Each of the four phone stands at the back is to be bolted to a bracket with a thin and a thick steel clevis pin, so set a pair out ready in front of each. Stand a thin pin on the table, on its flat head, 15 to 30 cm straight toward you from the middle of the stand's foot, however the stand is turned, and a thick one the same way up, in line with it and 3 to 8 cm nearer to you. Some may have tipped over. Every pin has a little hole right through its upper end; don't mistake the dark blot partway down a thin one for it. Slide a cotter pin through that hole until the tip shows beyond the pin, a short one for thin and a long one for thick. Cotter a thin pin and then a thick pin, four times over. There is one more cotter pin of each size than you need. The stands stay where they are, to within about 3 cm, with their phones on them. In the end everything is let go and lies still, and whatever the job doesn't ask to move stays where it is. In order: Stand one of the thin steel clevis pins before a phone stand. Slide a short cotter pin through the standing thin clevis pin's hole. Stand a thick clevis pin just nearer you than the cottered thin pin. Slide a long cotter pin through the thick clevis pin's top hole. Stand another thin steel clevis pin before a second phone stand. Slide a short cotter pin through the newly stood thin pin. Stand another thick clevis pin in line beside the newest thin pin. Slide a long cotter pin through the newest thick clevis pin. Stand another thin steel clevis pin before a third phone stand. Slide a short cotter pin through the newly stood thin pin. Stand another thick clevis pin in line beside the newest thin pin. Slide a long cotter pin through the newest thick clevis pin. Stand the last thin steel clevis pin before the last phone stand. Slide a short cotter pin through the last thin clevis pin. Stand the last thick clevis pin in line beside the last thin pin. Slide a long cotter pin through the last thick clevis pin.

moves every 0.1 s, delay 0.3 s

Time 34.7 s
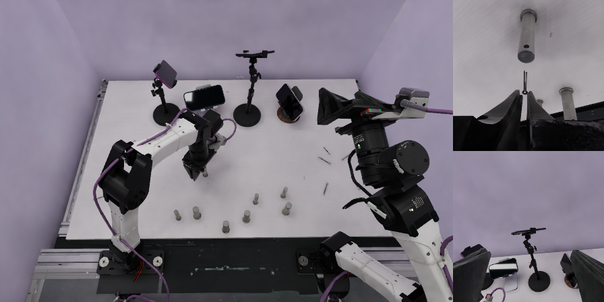C558 R562616360489472595593530520086 L475726363500600501584500445005

L502504501
L501504501
L501504501
L501504501
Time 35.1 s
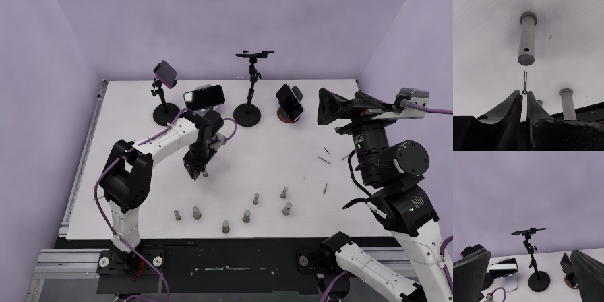C558 R562616360489472595593530520086 L475726364500600501584500445005

L501504500
L500502500
hold
hold
hold
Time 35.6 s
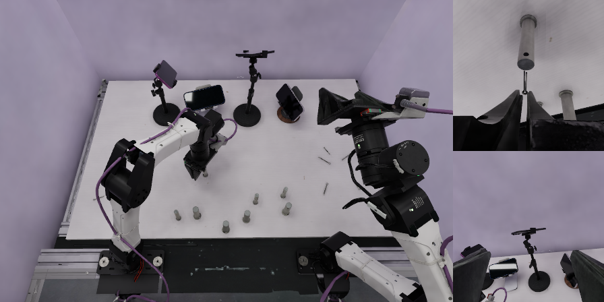C558 R562616360489472595593530520086 L475727364500600500583500445005

L501500501
L501499501
L501500502
L501500501
hold
L501500501
hold
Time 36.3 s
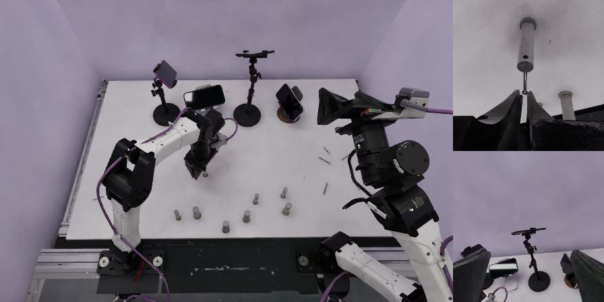C558 R562616360489472595593530520086 L476727365500600501583500445005

hold
hold
hold
hold
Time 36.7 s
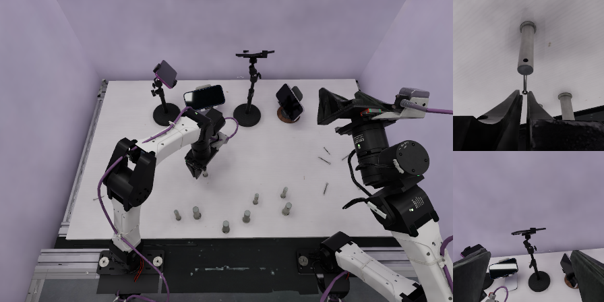C558 R562616360489472595593530520086 L476727365500600501583500445005

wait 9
L500500500
L500500501
L501500502
hold
hold
hold
hold
L500499501
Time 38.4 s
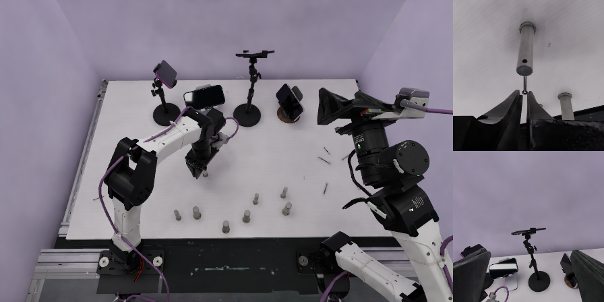C558 R562616360489472595593530520086 L477727365500600500583500445005

L499499502
L499499502
hold
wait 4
L500501501
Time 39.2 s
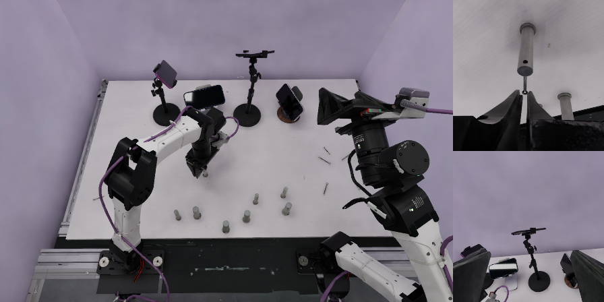C558 R562616360489472595593530520086 L477727366500600501583500445005

L501501502
L502500503
L502500503
L502500503
L502500503
L502500502
hold
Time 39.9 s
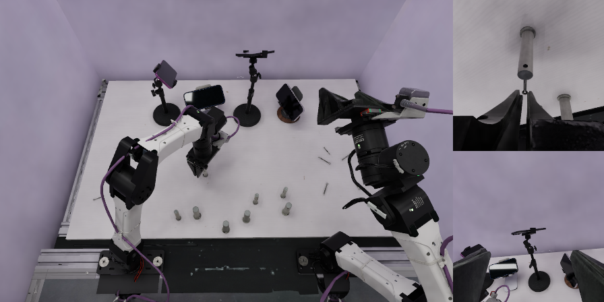C558 R562616360489472595593530520086 L477727367500600501583500445005

hold
hold
L500500501
L501500503
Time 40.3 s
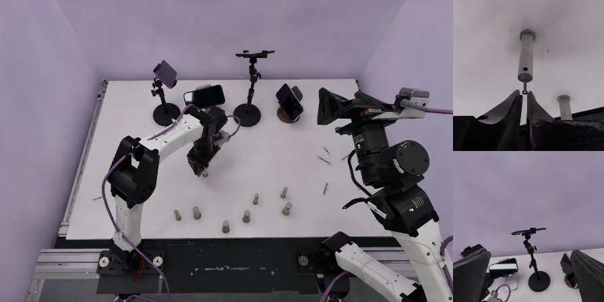C558 R562616360489472595593530520086 L478727367500600501583500445005

L502500504
L503500505
L503500504
L503500504
L503500504
L503500504
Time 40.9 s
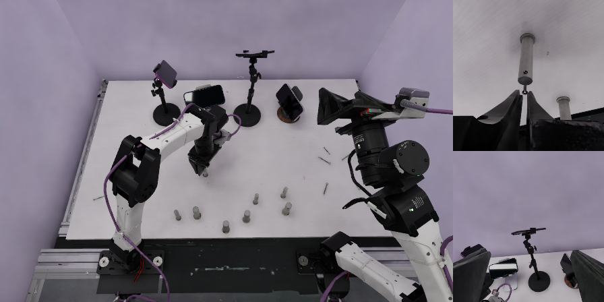C558 R562616360489472595593530520086 L479727368500600501583500445005

L502500503
hold
hold
hold
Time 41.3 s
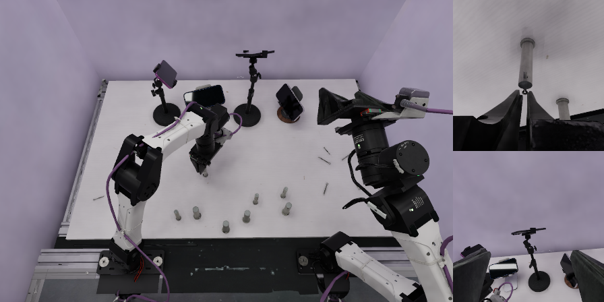C558 R562616360489472595593530520086 L480727370500600501583500445005

hold
L500500500500501500538
L500500500500501500538
L500500500500501500532
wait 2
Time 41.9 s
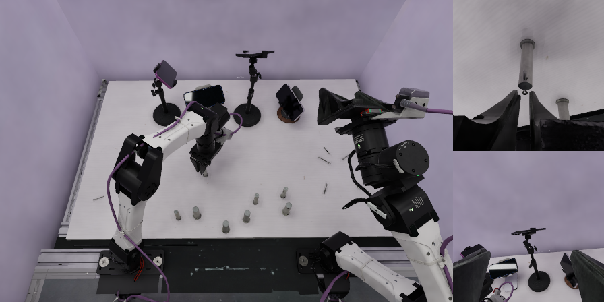C558 R562616360489472595593530520086 L480727370500600501583500445024

hold
hold
L501490497500502500500
L503480493500505500500
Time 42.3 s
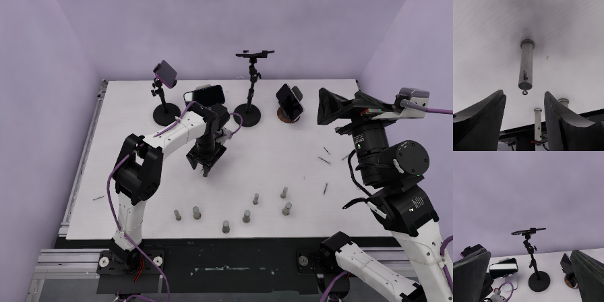C558 R562616360489472595593530520086 L480727370500600500583500445042

L509478481500512500500
L513479469500518500500
L516483459500522500500
L515484456501524500500
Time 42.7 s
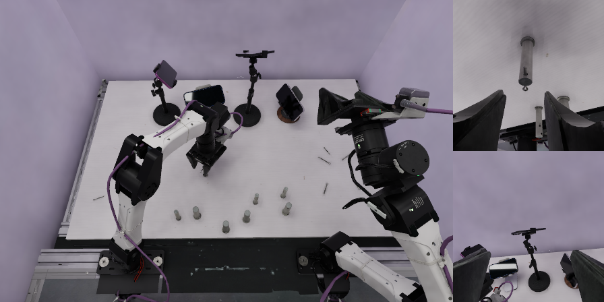C558 R562616360489472595593530520086 L480725370500600500582500443042

L510488458500524500500
L508492461500524500500
L507496463500524501500
L508497463500524500500
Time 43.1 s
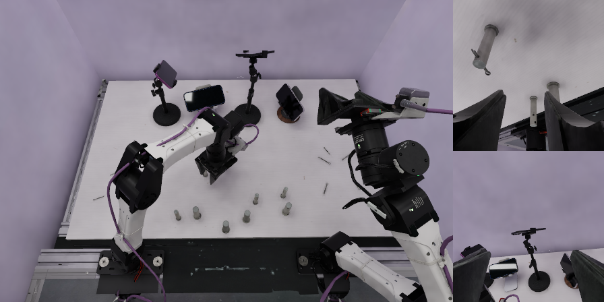C558 R562616360489472595593530520086 L487721359500600501567500426042

L510497464500524500500
L510496465501524499500
L511496466501524499500
L510497465501524499500
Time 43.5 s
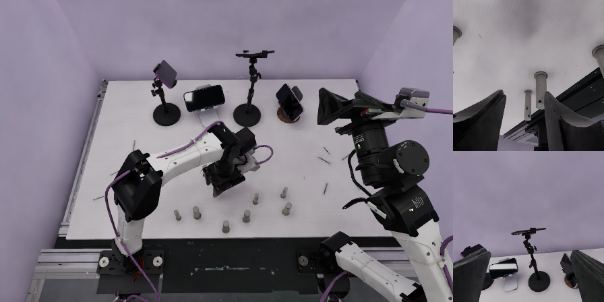C558 R562616360489472595593530520086 L492720348499600500546500411042

L511497466501523498500
L510498468501520499500
L508498475501517498500
L506498480501513498500
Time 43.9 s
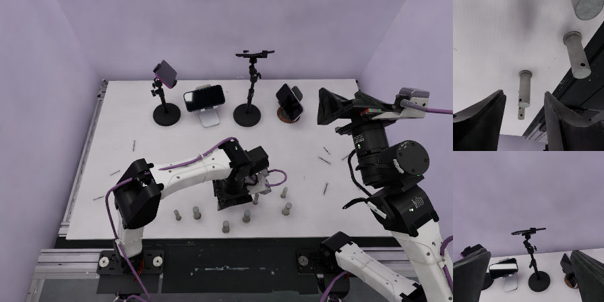C558 R562616360489472595593530520086 L497720336498600500522500402042

L504498484501510498500
L502498487501507498500
L502498489501506498500
L501498490501505498500
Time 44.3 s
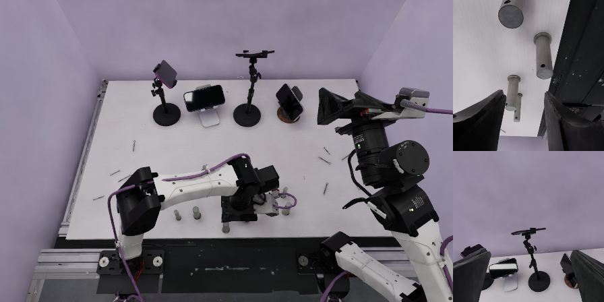C558 R562616360489472595593530520086 L501720327498600500503500400042

L501498490501505498500
L501498491501504498500
L501498491500504498500
L500498494500503498500
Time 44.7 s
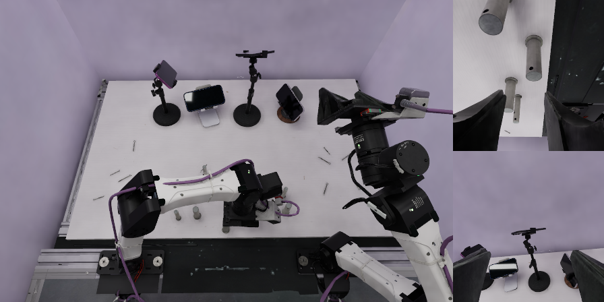C558 R562616360489472595593530520086 L502720324498600500497500400042

L500498496
L499498498
L499498498
L499498498
